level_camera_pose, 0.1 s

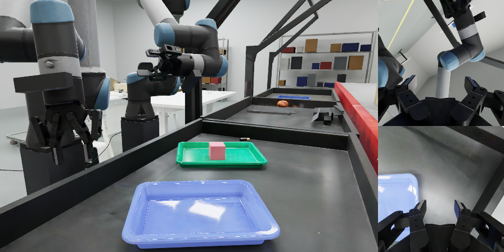R -237 179 497, 11 98 -15, -99 12 -1, 50. L -135 -7 784, -85 -4 -53, 43 -62 -65, 85. Camera 370, 0 23 97, 100 0 0
R441545374511598485401512499050 L466498446415496447543438435085

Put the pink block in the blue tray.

R441545374511598485401511499050 L464507457406504465520424438085
